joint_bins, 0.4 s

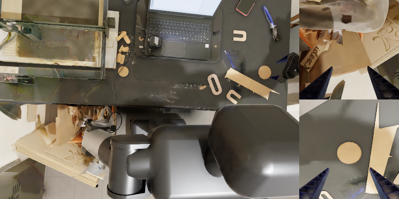R joints -30 -78 32 -59 -92 72 9, 322 -557 83, 0 0 -100, -90 45 0, 91. L joints -12 33 -99 -34 21 34 106, -35 524 -237, -15 51 -85, -97 8 22, 79. Camera 159 202 992, 1 -9 -100, 0 -100 9

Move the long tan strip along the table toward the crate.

160 129 113 87 142 118 157 226 128 128 128 128 128 128 128 197
